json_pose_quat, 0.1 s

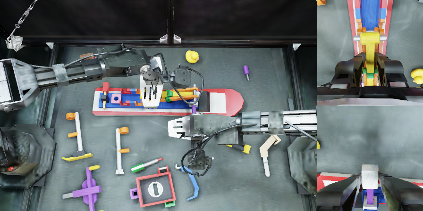R 97 -80 53, 23 -5 -97, -2 100 -6, 24. L 194 46 80, 2 -12 -99, 100 0 2, 15. Camera -127 -7 849, 35 5 -94, 3 -100 -4
{"right": {"position": [0.097, -0.080, 0.053], "rotation": [0.116, -0.011, 0.993, -0.028], "gripper": 0.024}, "left": {"position": [0.194, 0.046, 0.080], "rotation": [0.051, 0.705, 0.706, -0.037], "gripper": 0.015}}

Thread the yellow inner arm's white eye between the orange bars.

{"right": {"position": [0.101, -0.080, 0.051], "rotation": [0.117, -0.009, 0.993, -0.030], "gripper": 0.018}, "left": {"gripper": 0.010}}
